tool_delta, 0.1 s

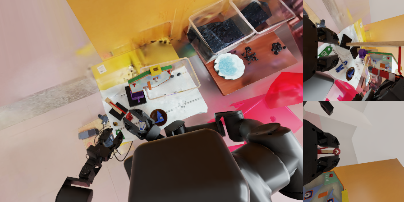R -94 614 106, -70 -53 48, 57 -1 82, 30. L -196 830 55, 33 49 80, 94 -7 -34, 42. Camera 900, 1 96 27, 100 -1 0

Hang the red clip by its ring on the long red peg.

R500500499500499500470 L492490504503496501501
